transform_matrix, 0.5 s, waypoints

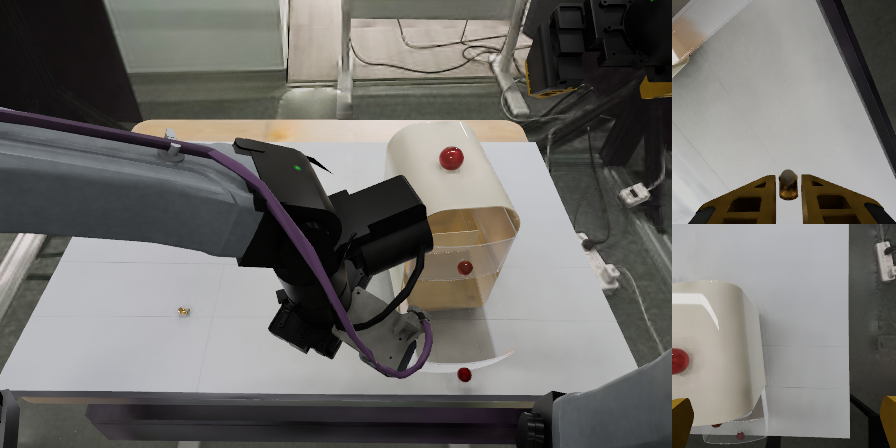R 280 -307 326, 49 2 -87, 3 -100 -1, 93. L 156 -56 95, 22 -11 -97, -84 48 -25, 9. Camera -122 -63 566, 68 1 -74, 1 -100 0
right matrix: 0.870 0.028 0.492 0.280 0.019 -1.000 0.024 -0.307 0.493 -0.012 -0.870 0.326; gripper: 0.093
left matrix: -0.489 -0.843 0.225 0.156 -0.872 0.478 -0.105 -0.056 -0.019 -0.247 -0.969 0.095; gripper: 0.009

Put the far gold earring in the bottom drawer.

left matrix: -0.862 -0.342 0.375 0.142 -0.421 0.894 -0.155 -0.131 -0.282 -0.291 -0.914 0.124; gripper: 0.004
